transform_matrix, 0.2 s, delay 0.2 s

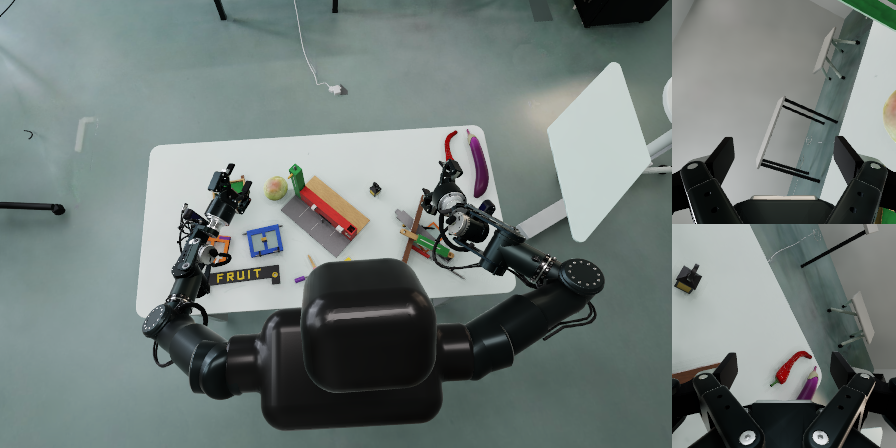R 466 -284 208, 78 3 -63, 57 -45 69, 87. L 534 268 174, 91 -42 -4, -20 -34 -92, 87. Camera 9 17 1214, 31 -1 -95, -7 -100 -1
right matrix: 0.264 0.569 0.779 0.466 0.892 -0.452 0.029 -0.284 0.368 0.687 -0.627 0.208; gripper: 0.087
left matrix: -0.371 -0.203 0.906 0.534 -0.842 -0.338 -0.421 0.268 0.392 -0.919 -0.045 0.174; gripper: 0.087

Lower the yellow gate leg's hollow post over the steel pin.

right matrix: 0.365 0.591 0.719 0.460 0.888 -0.453 -0.079 -0.292 0.279 0.668 -0.690 0.222
